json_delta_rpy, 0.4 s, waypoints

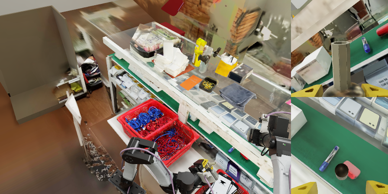R 423 -138 374, 66 27 -70, 37 -93 0, 41. L 254 -8 223, 98 -17 4, -12 -81 -58, 33. Camera -323 -65 1126, 58 44 -68, 60 -80 0

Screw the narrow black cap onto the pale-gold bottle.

{"right": {"position": {"x": 16.2, "y": 5.4, "z": -22.1}, "rotation": {"roll": 0.0, "pitch": 0.1, "yaw": 0.4}, "grip": 0.36}, "left": {"position": {"x": 0.0, "y": 0.0, "z": -0.1}, "rotation": {"roll": -0.1, "pitch": 0.0, "yaw": 0.0}, "grip": 0.00}}
